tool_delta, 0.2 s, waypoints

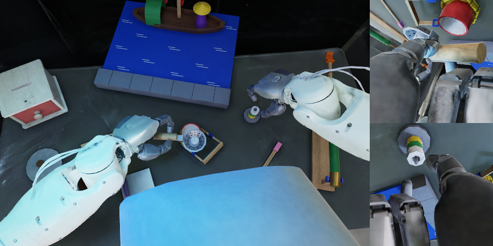R 222 704 330, 0 100 0, 29 0 -96, 34, tips -44 -74 199, -40 -115 198, -20 -77 98, -1 -80 91, 17 -86 81. L -41 667 219, 54 84 8, -5 -7 100, 16, tips -43 86 193, -42 110 193, -20 75 101, 1 78 94, 18 84 83. Camera 791, 0 93 36, 100 0 0

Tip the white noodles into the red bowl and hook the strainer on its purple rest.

R500500500500500500502t500500500i500500500m500500500 L502499506501506500484
